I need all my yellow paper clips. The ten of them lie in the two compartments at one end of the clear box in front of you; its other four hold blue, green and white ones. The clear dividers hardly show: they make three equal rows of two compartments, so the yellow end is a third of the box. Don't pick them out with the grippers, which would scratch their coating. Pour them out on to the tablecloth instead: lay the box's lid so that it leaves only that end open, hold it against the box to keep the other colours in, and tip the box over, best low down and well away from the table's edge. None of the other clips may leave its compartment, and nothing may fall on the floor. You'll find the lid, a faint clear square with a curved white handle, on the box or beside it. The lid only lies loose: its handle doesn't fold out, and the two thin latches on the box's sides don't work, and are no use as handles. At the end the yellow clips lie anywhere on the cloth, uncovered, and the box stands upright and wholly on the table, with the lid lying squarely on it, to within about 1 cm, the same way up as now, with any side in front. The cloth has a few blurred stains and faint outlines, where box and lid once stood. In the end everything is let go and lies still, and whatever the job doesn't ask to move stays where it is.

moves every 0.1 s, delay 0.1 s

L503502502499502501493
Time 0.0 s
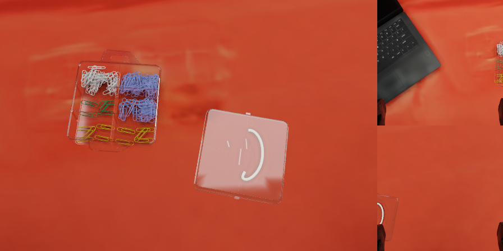C568 R585604321499588547600500501098 L407604319501589546600498502098

L506504503499505501493
L514509508497511503490
L520514512495516504493
L526520515493521505490
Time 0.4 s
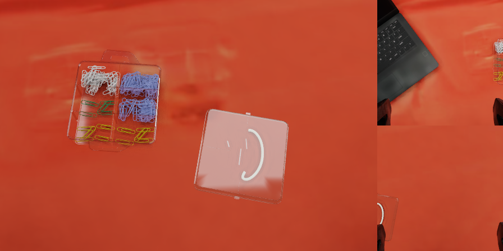C568 R585604321499588547600500501098 L410605319503589545600499496088

L527522515493523506493
L528521513494524507490
L529520513495524507493
L530520512495524507490
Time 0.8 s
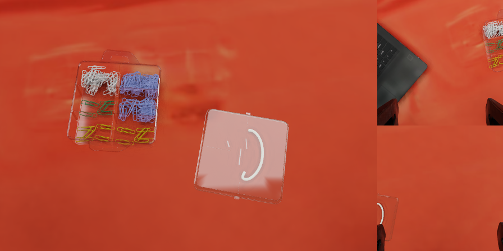C568 R585604321499588547600500501098 L420611323509593536596502473075

L530521511495524507493
L530521509496525508490
L531521507496525507493
L531522505496525507490
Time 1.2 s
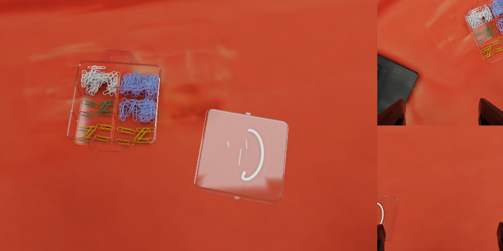C568 R585604321499588547600500501098 L431617326511596527586505449062

L532523504495525507493
L532524502495525507490
L532524500496525507493
L532523498496525507490
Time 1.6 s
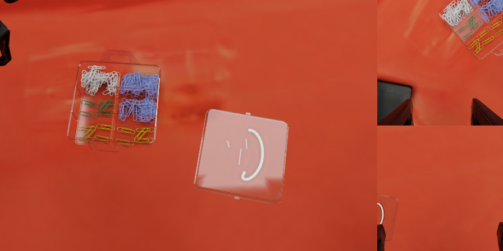C568 R585604321499588547600500501098 L442624327511598519569506428050

L532523496496525507494
L532524495495525507490
L532525493495525507493
L531525491495525507490
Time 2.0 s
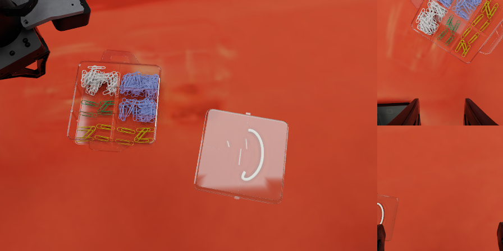C568 R585604321499588547600500501098 L453631325509599511548505412038

L531524489496525507493
L529524487496524506495
L525522487496522506500
L518519489496518505500
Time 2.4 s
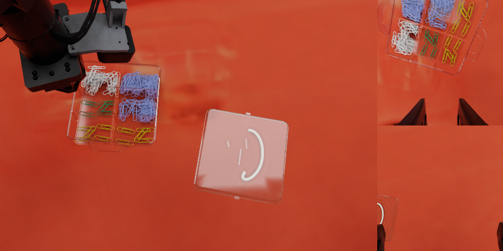C568 R585604321499588547600500501098 L464637322506600505524504403029

L514516491496515505500
L511514492497513504500
L509513492497511504500
L508512492497510504500
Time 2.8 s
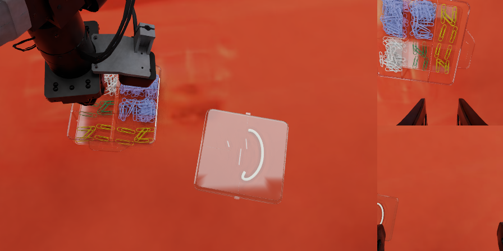C568 R585604321499588547600500501098 L469641320503600502509502400029

L506511493497508504500
L504511494497507503500
L504510494497506503500
L504509493497506503500
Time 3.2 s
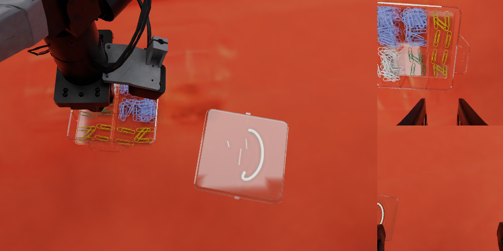C568 R585604321499588547600500501098 L472643318502600501501501400029

L504510493497506503500
L503509494497505503500
L500507496497503503500
L498507497498502503500
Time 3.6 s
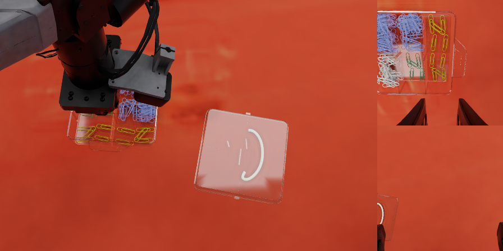C568 R585604321499588547600500501098 L473644317501600501497501400029

L498506497498501502500
L498505497498501502500
L498505496498501502500
L499504496498501502500
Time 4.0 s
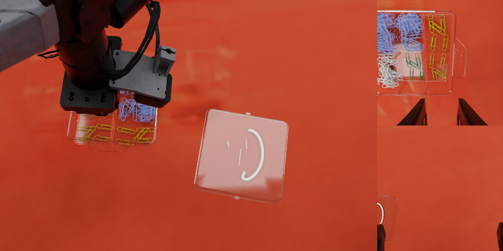C568 R585604321499588547600500501098 L473644317500600500496500400029

L499504497
L499503498
hold
hold
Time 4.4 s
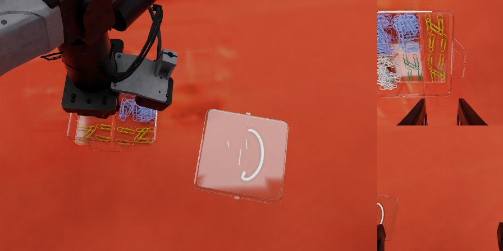C568 R585604321499588547600500501098 L473646317499600499495499400029

hold
hold
L496505499
L492510498
L485521497
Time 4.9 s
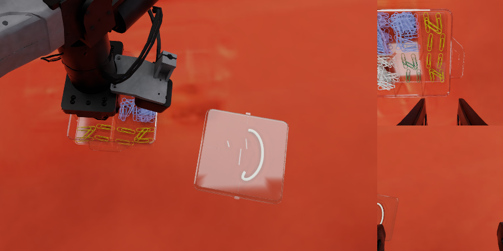C568 R585604321499588547600500501098 L473647316498600498495498400029

L482526498502499498500
L484521502504498496500
L485518507506497494500
L487519509508498494500
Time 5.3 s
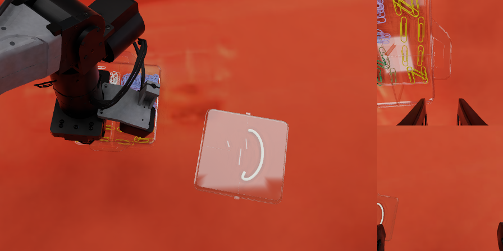C568 R585604321499588547600500501098 L466659311494599492496492400029

L491514508507499494500
L495508509506499495500
L501501512507499494500
L502506511507499495500
